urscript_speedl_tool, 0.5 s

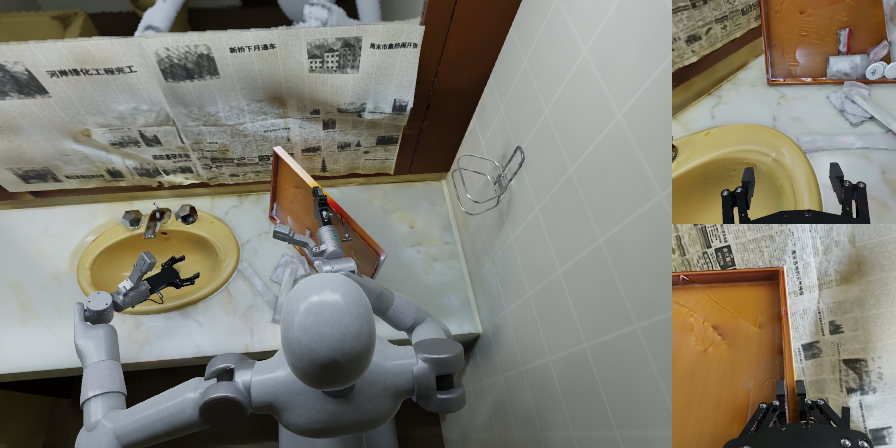R -58 977 614, -24 11 96, 16 -98 15, 10. L -451 1154 456, 65 43 63, 70 0 -72, 71. Camera 1320, 0 89 46, 100 0 0

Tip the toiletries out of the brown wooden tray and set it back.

speedl(in_tool([0.139, -0.014, -0.011, -0.23, 0.10, -0.41]), a=5) # right
rq_move(255) # right
speedl(in_tool([-0.001, 0.000, 0.000, 0.00, 0.00, 0.00]), a=5) # left
rq_move(0) # left
